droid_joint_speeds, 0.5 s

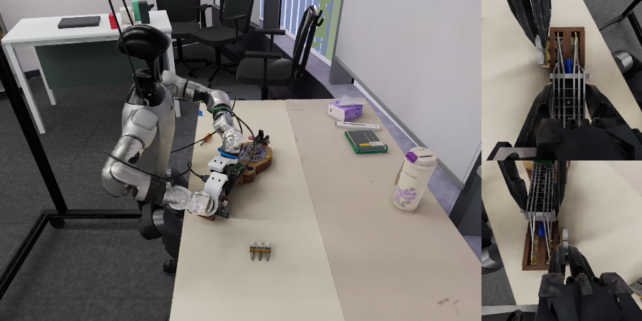R joints 20 -86 1 -12 44 0 44, 211 -209 47, 34 63 -70, 89 -46 1, 7. L joints -86 9 -77 11 -33 43 -48, 206 -131 44, -23 -43 -87, -89 46 1, 44. Camera 257 -963 768, 1 81 -59, 100 -2 0

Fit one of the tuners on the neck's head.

[0.06, -0.01, -0.03, -0.04, 0.01, -0.01, 0.00, 1.00, 0.00, 0.00, 0.00, 0.00, 0.00, 0.00, 0.00, 0.65]
